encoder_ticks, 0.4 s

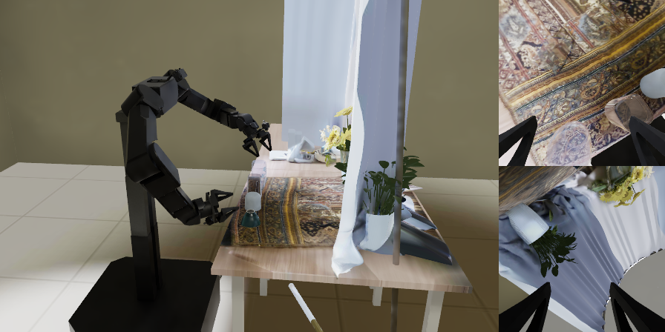R joints -47 67 113 -98 93 -12 66, 350 -295 143, 89 44 13, -44 73 52, 62. L joints 42 -49 -62 118 55 29 -55, 431 164 190, 56 -32 -77, -52 -85 -3, 97. Camera 558 -1765 825, -9 93 -34, 100 10 0
1513,2808,3332,935,3110,1912,2805,62,2522,1488,1347,3394,2676,2373,1417,97

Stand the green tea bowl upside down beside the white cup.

1513,2808,3332,935,3110,1912,2805,62,2526,1488,1348,3396,2675,2375,1416,98
